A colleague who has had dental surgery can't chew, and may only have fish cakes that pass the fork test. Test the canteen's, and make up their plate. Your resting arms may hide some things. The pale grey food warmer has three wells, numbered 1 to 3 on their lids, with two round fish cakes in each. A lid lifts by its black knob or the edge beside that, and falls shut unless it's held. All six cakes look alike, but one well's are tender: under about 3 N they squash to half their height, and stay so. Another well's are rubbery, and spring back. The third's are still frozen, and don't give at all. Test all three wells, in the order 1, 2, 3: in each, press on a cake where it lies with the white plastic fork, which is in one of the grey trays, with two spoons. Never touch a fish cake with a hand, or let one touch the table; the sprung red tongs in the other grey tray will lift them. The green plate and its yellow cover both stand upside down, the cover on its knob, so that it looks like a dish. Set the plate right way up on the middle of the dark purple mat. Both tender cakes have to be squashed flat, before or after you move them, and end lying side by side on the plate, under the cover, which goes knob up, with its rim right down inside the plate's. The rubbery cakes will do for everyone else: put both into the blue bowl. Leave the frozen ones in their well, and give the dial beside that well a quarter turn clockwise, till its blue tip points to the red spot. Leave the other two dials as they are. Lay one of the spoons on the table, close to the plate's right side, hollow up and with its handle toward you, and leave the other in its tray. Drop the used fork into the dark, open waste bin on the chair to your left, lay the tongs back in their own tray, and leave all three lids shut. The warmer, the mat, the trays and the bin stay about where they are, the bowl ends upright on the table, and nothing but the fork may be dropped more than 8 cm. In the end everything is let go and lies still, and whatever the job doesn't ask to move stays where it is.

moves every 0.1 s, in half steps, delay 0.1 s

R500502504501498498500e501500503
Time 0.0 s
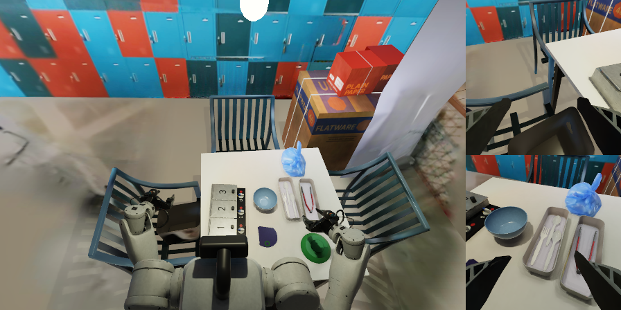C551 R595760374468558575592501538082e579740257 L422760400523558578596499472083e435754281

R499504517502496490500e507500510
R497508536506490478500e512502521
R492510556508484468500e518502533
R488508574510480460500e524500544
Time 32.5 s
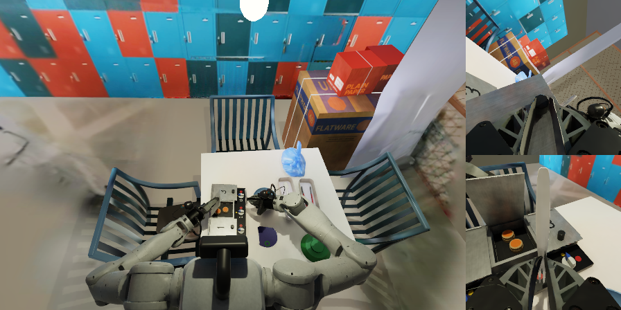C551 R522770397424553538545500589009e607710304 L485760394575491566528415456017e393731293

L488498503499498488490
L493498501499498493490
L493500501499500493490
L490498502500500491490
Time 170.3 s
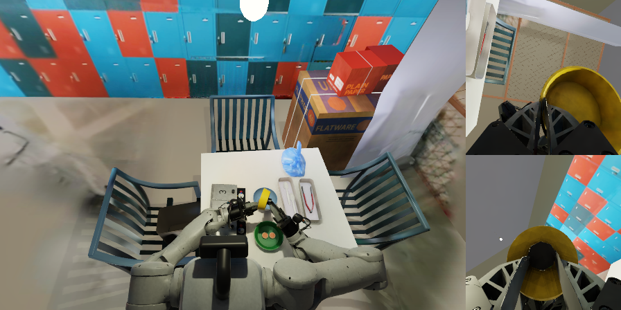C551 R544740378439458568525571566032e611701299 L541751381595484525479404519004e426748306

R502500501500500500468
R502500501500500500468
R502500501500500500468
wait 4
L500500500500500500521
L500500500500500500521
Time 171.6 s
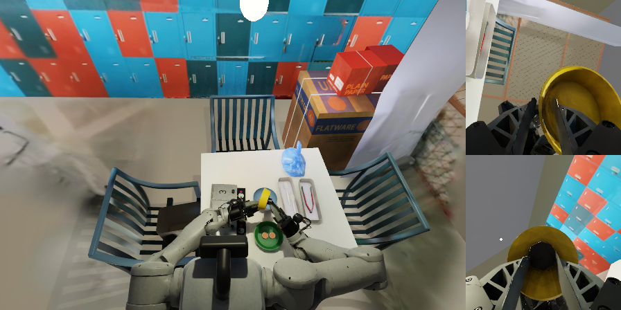C551 R545740378439458568525571566032e611701299 L541751381595484525479404519024e425748305

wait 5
L486500496
L475500493
L450506488
L433506482
L432508484
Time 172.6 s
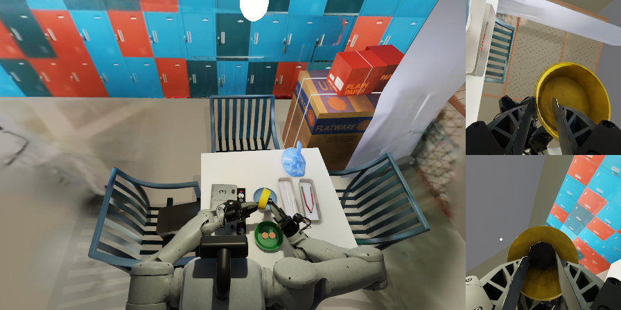C551 R545740378439458568525571566032e611701299 L533750378595483525478404519024e420747302

R501504498500500496490 L434508485
R502506496497500492490 L431506481
R502506496497502492490 L435508483
R502514492494500484490 L450508488
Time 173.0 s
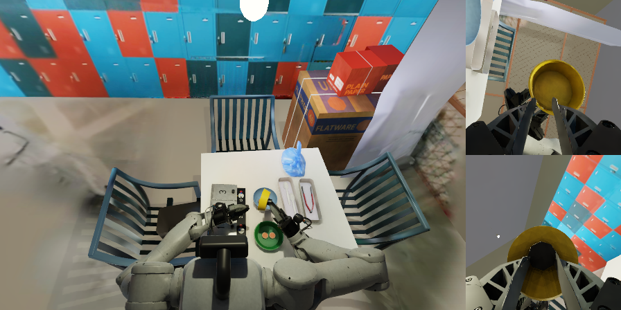C551 R545741378438462569529571565032e612699297 L520751375595483525478404519024e411744297

R501526487490500473490 L462506491
R507528485487500467490 L478504494e476484500
R503528484487500467490 L493504497e481488507
R505528485487502467490 L501502498
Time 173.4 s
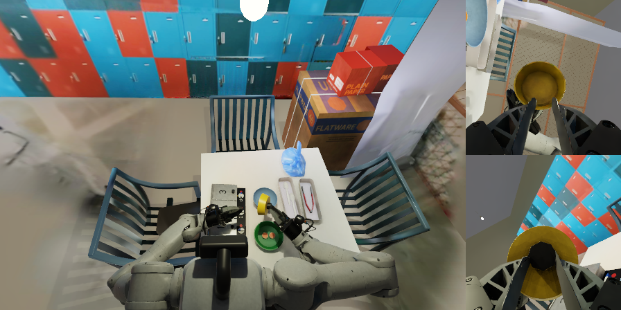C551 R546748375431484571544568559032e614693291 L515751374595483525478404519024e407742296

R503530484487500467490
R505528485487500465490
R505528485487500465490
R502526486487500467490
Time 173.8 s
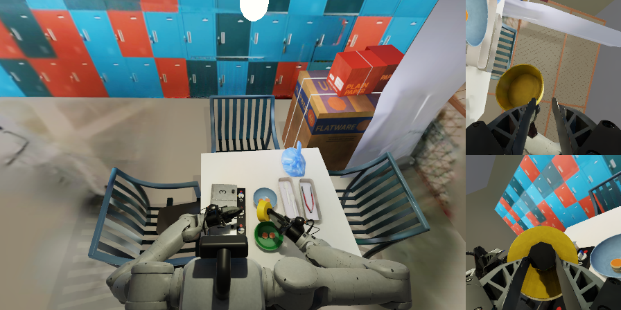C551 R547756371430510571561560552032e615686283 L515751374595484525478404519024e406741296

R502526486487500467490
R502524486489500466490
R502526486489500466490
R500528485487500467490 Le491492509
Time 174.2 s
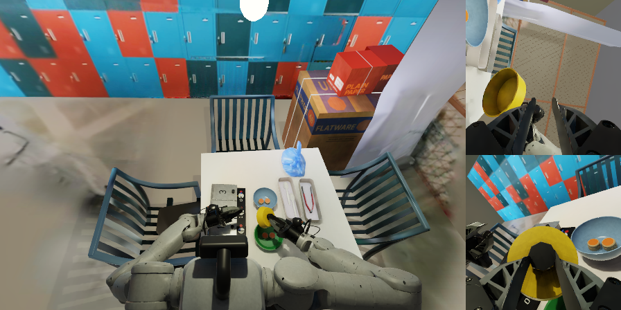C551 R548763368436534569575547546032e615681277 L515751374595484525479404519024e406741297

R500526485487500467490e498476490 Le491492509
R500526485487500465490e497478497
R499532479486498465490
R499530479487498467490
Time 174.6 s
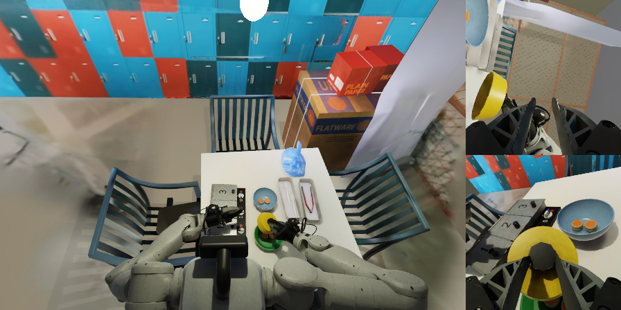C551 R549769365447554565585532542032e615678275 L515751374595484525479404519024e405740297

R499528482487498467490
R499530482487500465490
R496528485487498465490
R492540483488498473490
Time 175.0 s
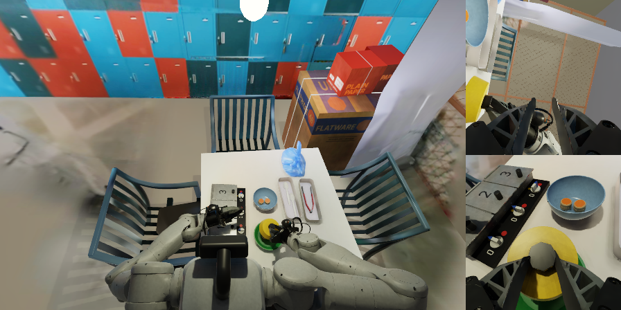C551 R551777361467575558591510540032e615679277 L515751374595484525479404519024e405740297

R494548489490498478490
R494554489492498488490
R497550497
R500538496 Le493494506
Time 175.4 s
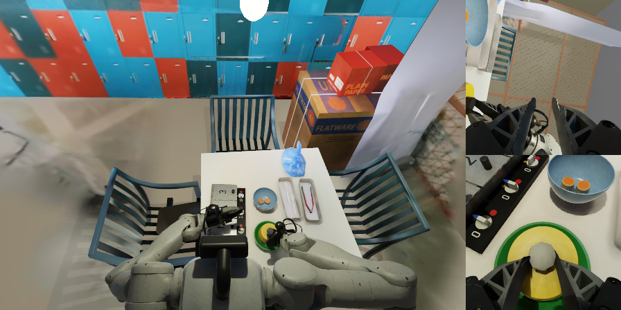C551 R550785360474579555592503540032e615684282 L515751374595484525479404519024e405740298

R500524496 Le492492507
R499512497
R500506500
R500502500500500500514
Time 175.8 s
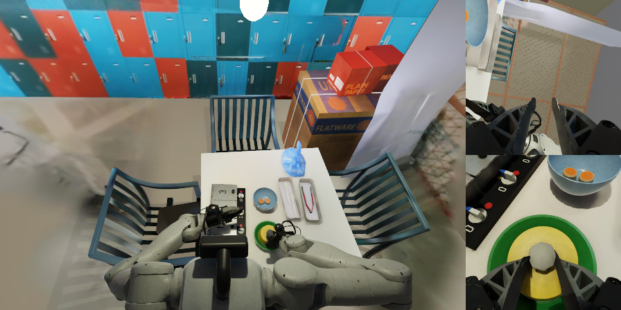C551 R551789360474580554592503540032e615686284 L515751374595484525479404519024e404739298

R498502499500500500514
R498500499500500500512
hold
hold
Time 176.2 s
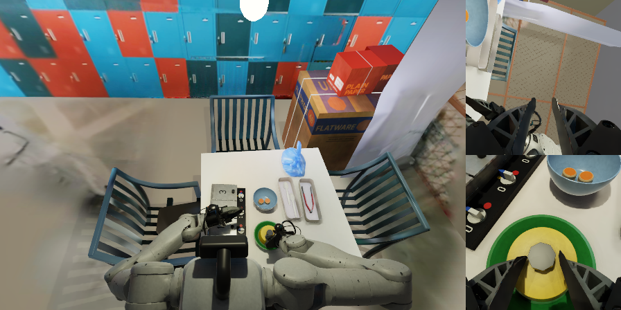C551 R551789360474580555592502540045e615686284 L515751374595484525479404519024e404739299

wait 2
R500490496
R501480494
R504468495
R503464495
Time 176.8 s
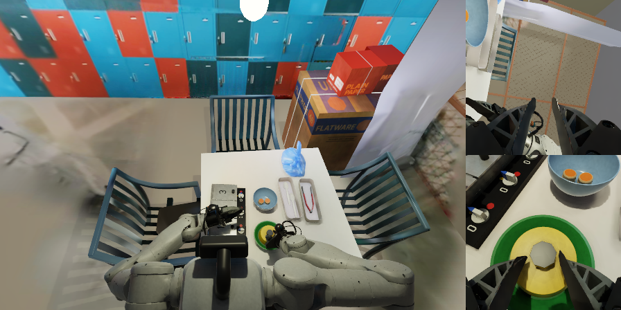C551 R551786358474580554592502540045e615684282 L515751374595484525479404519024e404739299

R504468495
R502474496
R503480499
R501484498
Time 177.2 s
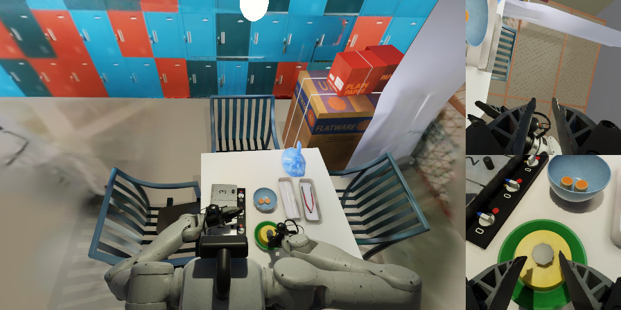C551 R551781357474580554592502540045e615681279 L515751374595484525479404519024e404739299

R501488498
R501488498
R501488498
R503488499
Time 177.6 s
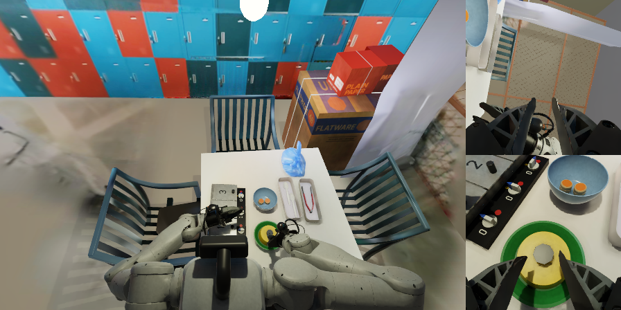C551 R552779357474580554592502540045e615679277 L515751374595484525479404519024e404739299

R501488498
R502490501
R500496500
hold
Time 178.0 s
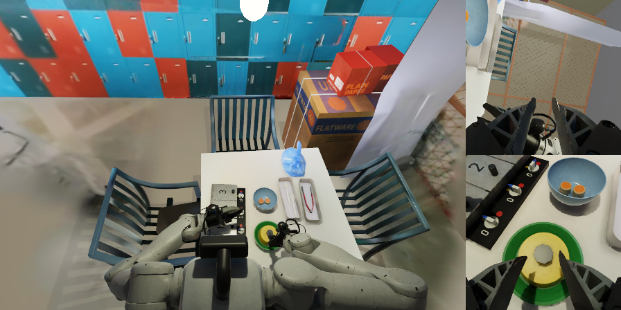C551 R552777357474580554592502540045e615678276 L515751374595484525479404519024e404739299

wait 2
R513502510500504500500
R524504520498506499500
R542508537497512497500
R553510547498514495500
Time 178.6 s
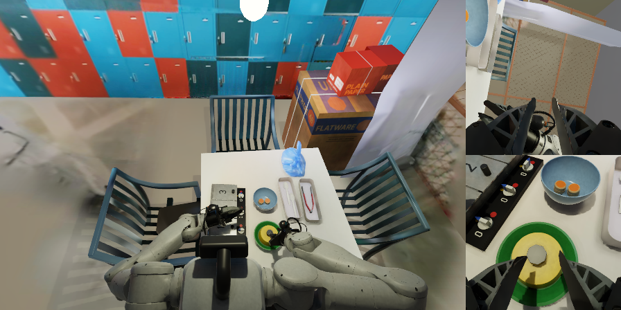C551 R555778359476581554593503537045e615678276 L515751374595484525479404519024e404739299

R557508548498514495500
R557510548496514494496
R558510551497514492500
R559510554499516493500
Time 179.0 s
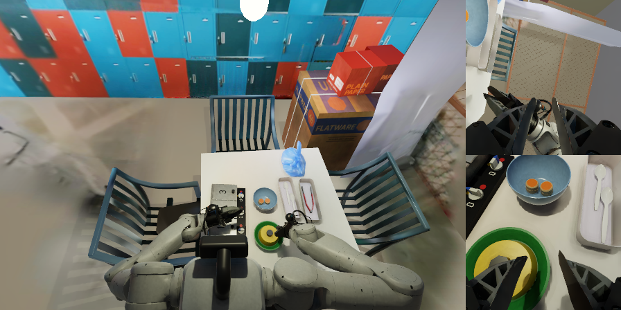C551 R567781369486583554596499526042e615681280 L515751374595484525479404519024e404739299

R540506536499510497500
R541506535497510497500
R551508541496514494500
R556508550498514495500
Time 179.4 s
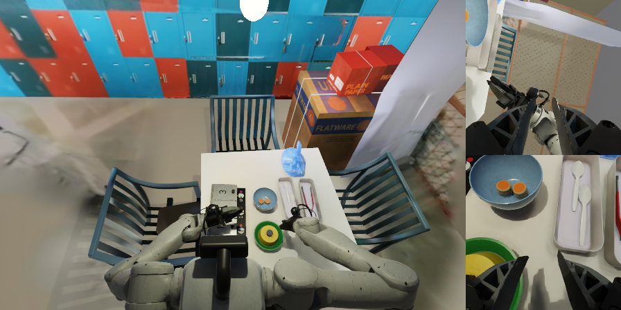C551 R577783376494585553598496518041e615684283 L515751374595484525479404519024e404739299

R539506536499510497500
R533504529499510497494
R529504527497508497494
R531504528497508497500
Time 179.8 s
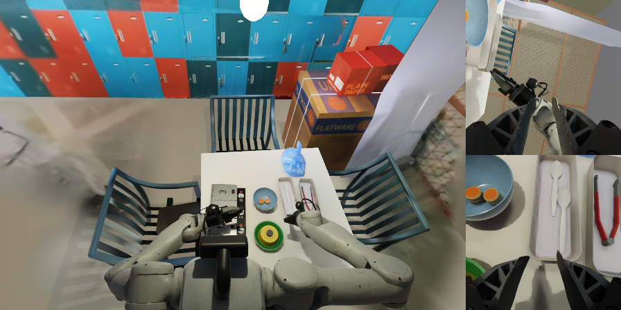C551 R583784382498586552599495512038e615686287 L515751374595484525479404519024e404739299

R524502524499506497500
R520502518501506498500
R516502514
R512502512498504499500
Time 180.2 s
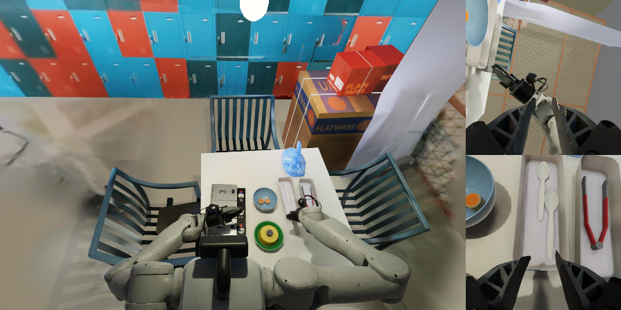C551 R588785386502586551599493507036e615688289 L515751374595484525479404519024e404739299

R510500511
R509500513
R511500510501502498500
R509500509
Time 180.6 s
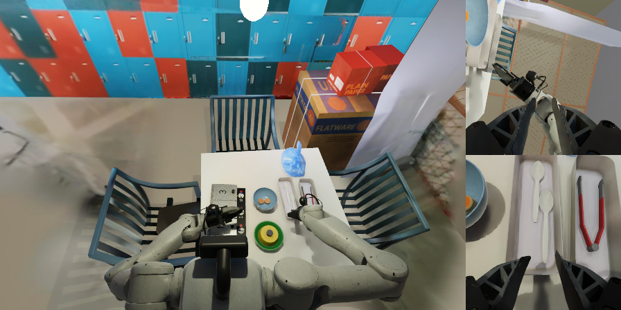C551 R590785387503586550600493506036e615689290 L515751374595484525479404519024e404739299

R507500510
R505500509
R502498505
hold
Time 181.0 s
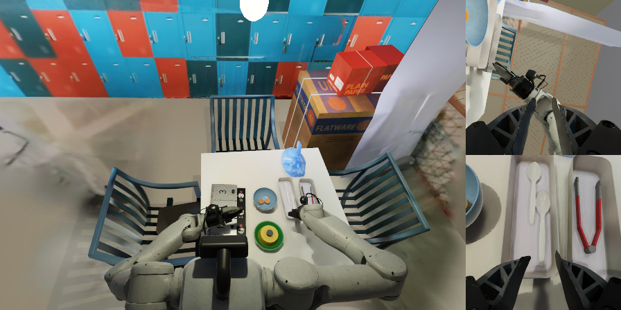C551 R591785388504586550600492505036e615689291 L515751374595484525479404519024e404739299

hold
R501508507500502500495
R500518513500502500495
R500540524500500500485
R502558529498500499487
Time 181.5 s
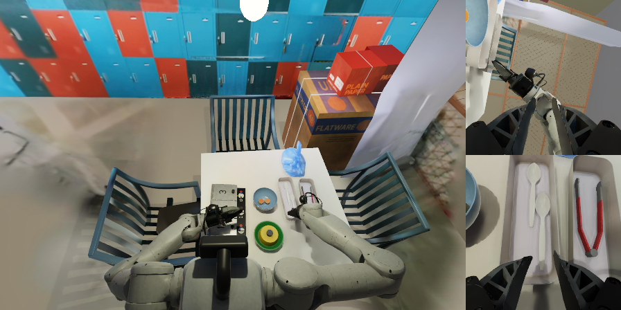C551 R591789391504586551600492505027e614692294 L515751374595484525479404519024e404739299

R504560529498500499491
R505552527
R507538519
R503528512
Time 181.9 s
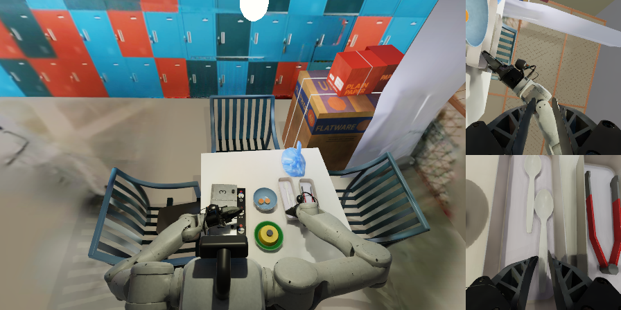C551 R591799397504586550600492505018e612697301 L515751374595484525479404519024e404739299

R504518506
R503514503
R501508503
R500506500
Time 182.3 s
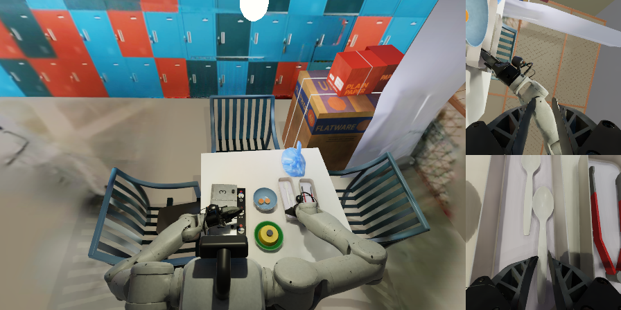C551 R591801398504586550600492505018e611699303 L515751374595484525479404519024e404739299

R501504498500500500481
R501502498500502500481
R501502498500502500490
R498502499500500500490
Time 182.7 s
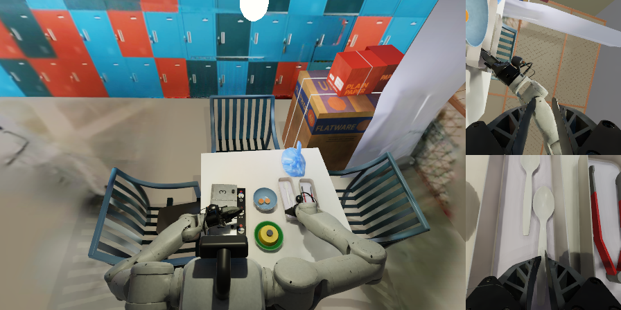C551 R592801398505586551600492504011e611699303 L515751374595484525479404519024e404739299

R498502499500500500490
R498490499
R498478499
R500450500
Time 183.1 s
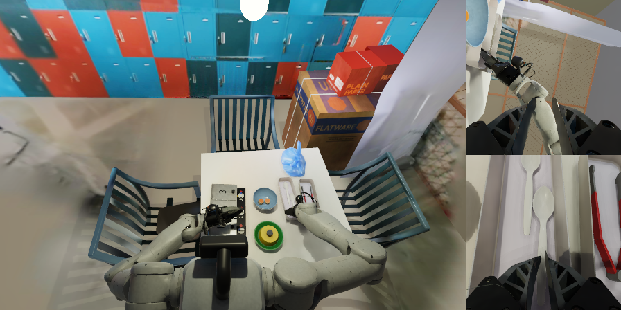C551 R591799398505586550600491505011e611698302 L515751374595484525479404519024e404739299

R501430503
R499438506
R498458504
R498480499
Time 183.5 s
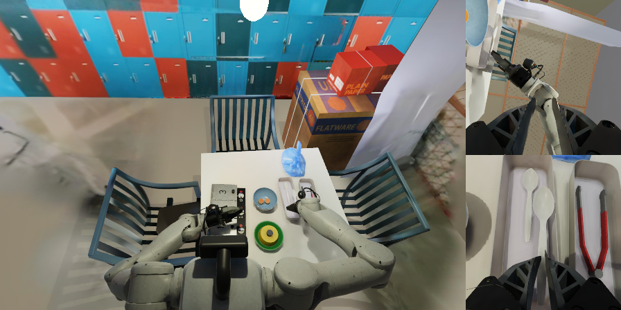C551 R592789398505586550600491504011e613694299 L515751374595484525479404519024e404739299

R499492502
hold
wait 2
R495498487
R491498472
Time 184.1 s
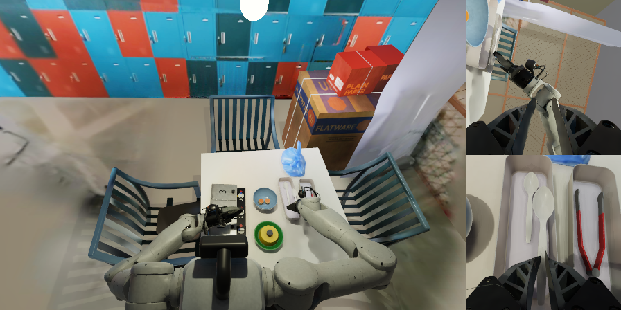C551 R591787397505586551600491504011e613693297 L515751374595484525479404519024e404739299

R484500449
R479504431
R477504430497502501490
R475502431
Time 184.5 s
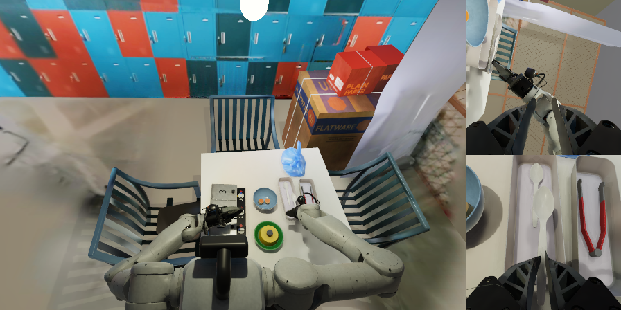C551 R588787386506586551600491503011e615690291 L515751374595484525479404519024e404739299

R474500428
R474502424
R484502449
R483502450499502502490
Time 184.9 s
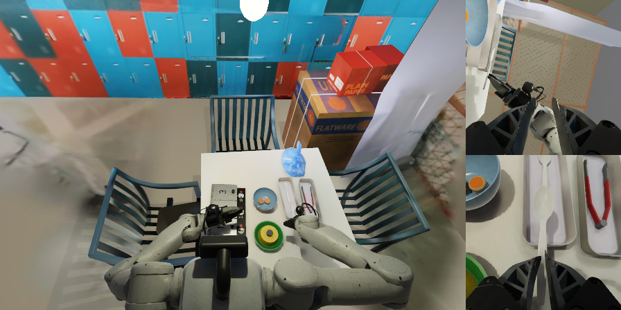C551 R583787374505586550600492503011e615685285 L515751374595484525479404519024e404739299

R482500439
R474502424
R482502448
R482508450498502499490
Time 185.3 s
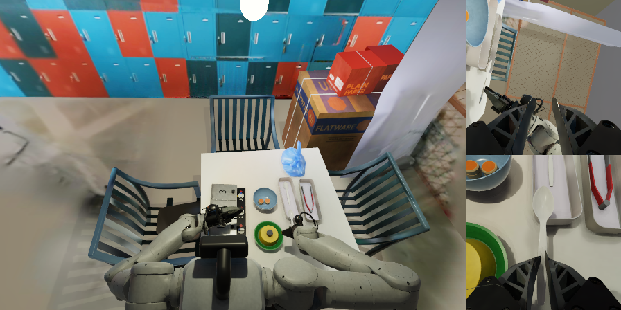C551 R580786364506586551600492502011e615682280 L515751374595484525479404519024e404739299

R482512439
R475516431
R487532457
R494542480
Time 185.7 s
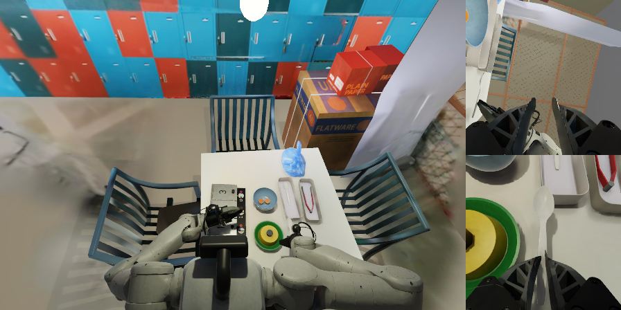C551 R576789353507586551600492501011e615681279 L515751374595484525479404519024e404739299

R501544489
R502528492
R500522496
R501522498
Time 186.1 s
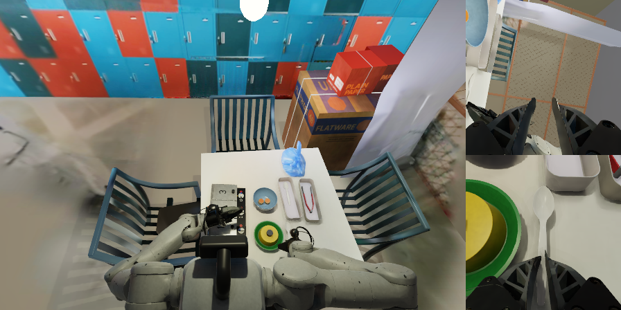C551 R576795352507586550600492501011e615684281 L515751374595484525479404519024e404739299

R501522498
R502518496
R501516498
R502514496
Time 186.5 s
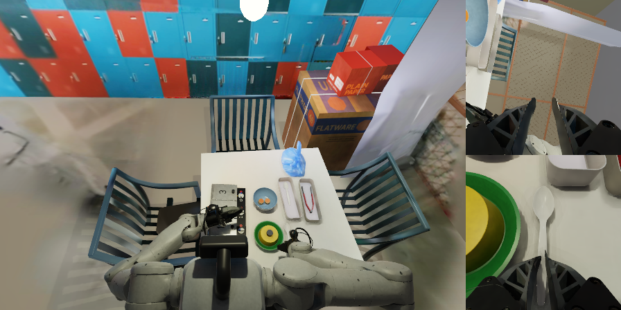C551 R576799352507586550600492501011e615686283 L515751374595484525479404519024e404739299

R501512498
R501512498
R501512498
R501510498
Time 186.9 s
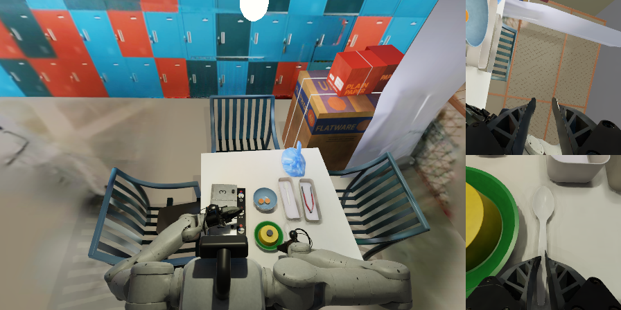C551 R576801352507586550600492501011e615687284 L515751374595484525479404519024e404739299

R501506498
hold
R499502497500500500514
R499502497500500500512
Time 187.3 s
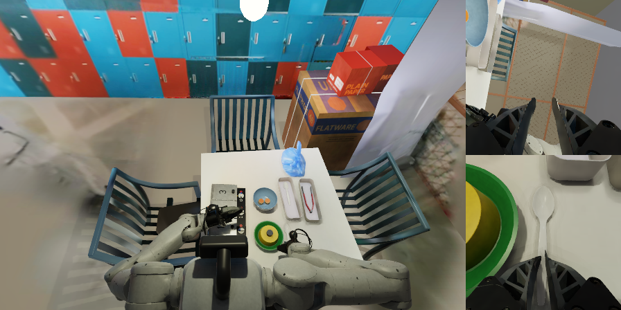C551 R576801352507586550600492501011e615688285 L515751374595484525479404519024e404739299

R501500498500500500509
hold
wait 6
R498486499
R498472499
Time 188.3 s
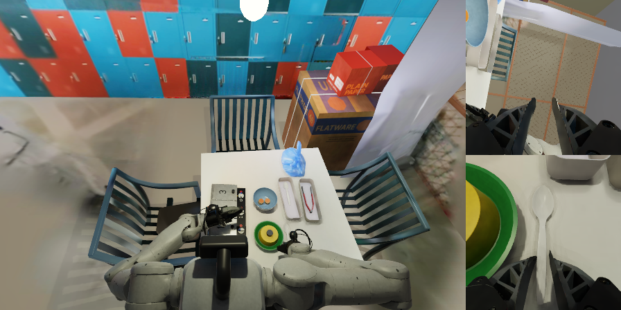C551 R576801351507586550600492501021e615685283 L515751374595484525479404519024e404739299

R503436503503502503512
R506408505506502507512
R510396507509500509527
R508398506511498510521
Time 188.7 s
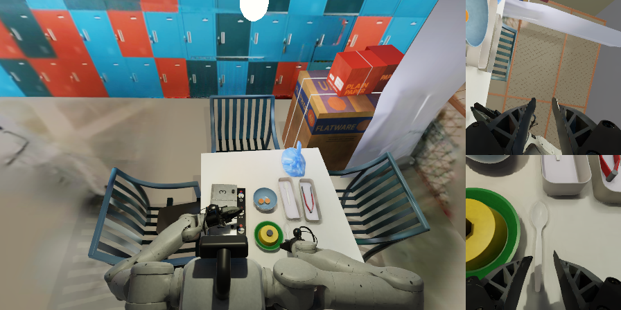C551 R577785351503585552600496500040e614676274 L515751374595484525479404519024e404739299

R508424506508500506519
R506450505506500505509
R501476503503500503505
R504492502
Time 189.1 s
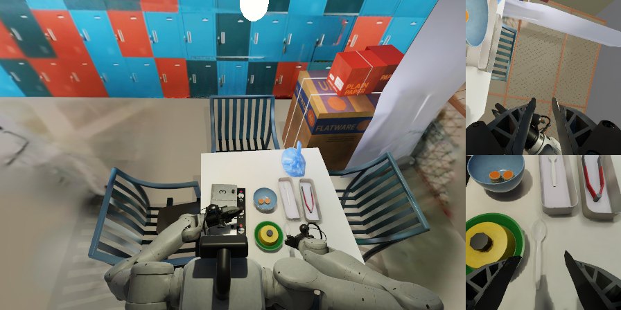C551 R579774352500583556600500501059e612668265 L515751374595484525479404519024e404739299

hold
hold
hold
hold
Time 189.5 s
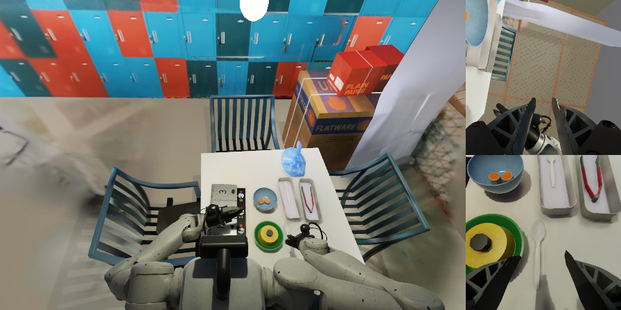C551 R579774352500583556600500500059e611667264 L515751374595484525479404519024e404739299

hold
hold
hold
hold
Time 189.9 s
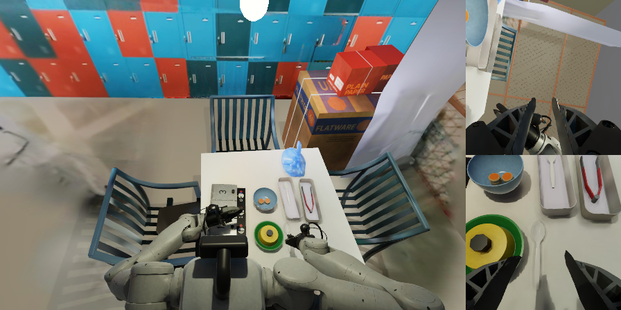C551 R579774352500583556600500500059e611667264 L515751374595484525479404519024e404739299

hold
hold
hold
hold
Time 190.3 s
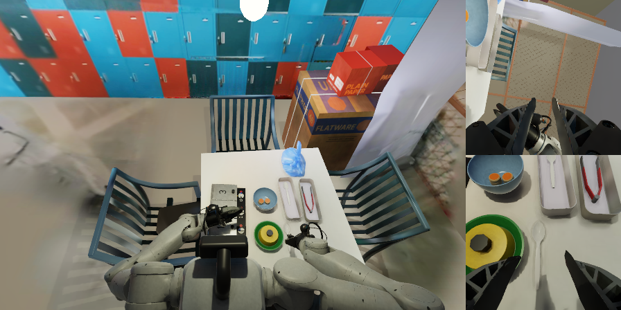C551 R579774352500583556600500500059e611667264 L515751374595484525479404519024e404739299

done
